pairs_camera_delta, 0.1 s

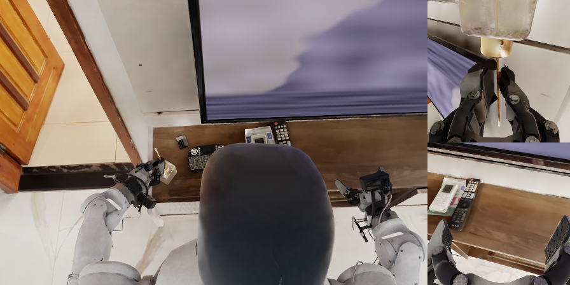R 411 89 1104, -23 -75 62, 97 -25 6, 120. L -167 63 1219, 63 -56 54, -78 -52 36, 3. Camera 1248, -2 -41 -91

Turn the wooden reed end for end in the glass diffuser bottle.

L: position x=+0 y=+0 z=+0 rotation rx=+0.0 ry=+0.0 rz=+0.1 grip=-3
